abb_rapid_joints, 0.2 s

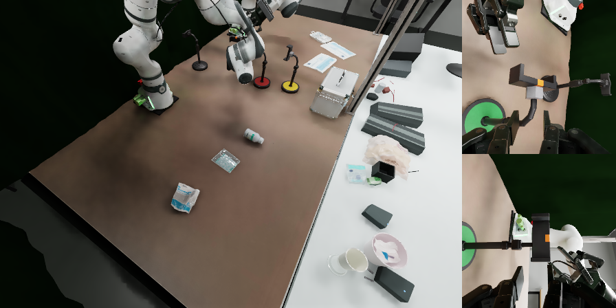R joints 8 27 25 -130 83 102 115, 258 -34 202, -54 84 -2, -2 1 100, 33. L joints 43 77 -92 -139 40 131 -6, 214 72 236, -54 -54 -65, -72 -11 68, 33. Camera 816 -1084 765, -29 49 -82, 85 52 1
T_ROB_R: MoveAbsJ [8.4,27.2,25.5,-130.2,83.5,101.7,114.7], vmax, fine, tool0;
T_ROB_R: g_MoveTo 32.6;
T_ROB_L: MoveAbsJ [42.6,77.4,-92.1,-138.9,39.7,131.4,-6.3], vmax, fine, tool0;
T_ROB_L: g_MoveTo 32.7;

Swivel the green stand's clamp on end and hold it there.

T_ROB_R: MoveAbsJ [7.9,28.0,25.2,-129.9,81.9,99.6,114.9], vmax, fine, tool0;
T_ROB_R: g_MoveTo 31.9;
T_ROB_L: MoveAbsJ [41.6,78.7,-91.1,-137.5,38.3,131.8,-6.4], vmax, fine, tool0;
T_ROB_L: g_MoveTo 32.2;
